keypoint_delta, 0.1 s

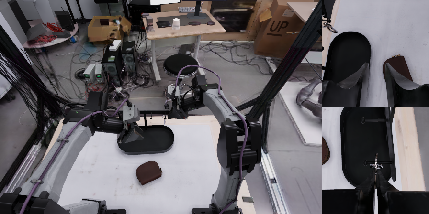R 34 624 473, -88 48 4, 5 1 100, 2. L -82 561 340, 89 44 13, 13 3 -99, 24. Camera 809, -1 76 65, 100 1 0

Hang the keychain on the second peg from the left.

R501496496500499504500499495 L500500500499500504501501495
